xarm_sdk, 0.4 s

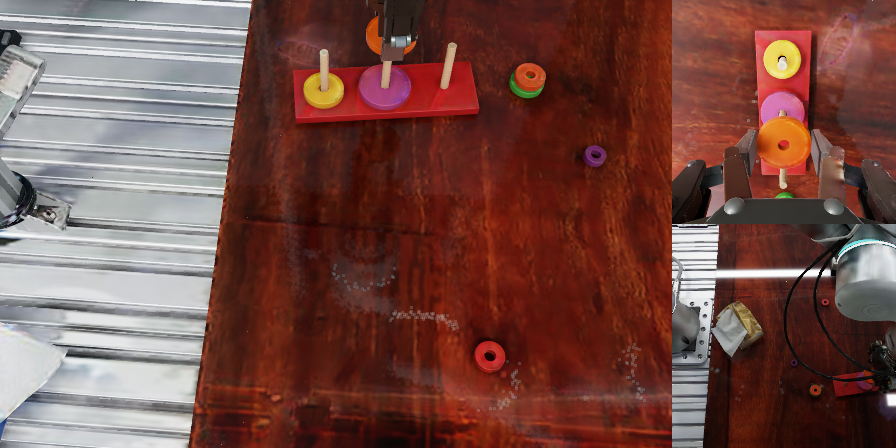R 580 -170 96, 0 0 -100, 15 -99 0, 45. Camera 595 264 557, 3 -45 -89, -100 -8 1
arm.set_servo_cartesian([579.6, -170.1, 95.8, -179.9, 0.2, 8.5])
arm.set_gripper_position(403)

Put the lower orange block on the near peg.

arm.set_servo_cartesian([563.8, -172.3, 110.2, -179.9, 0.1, 8.8])
arm.set_gripper_position(42)
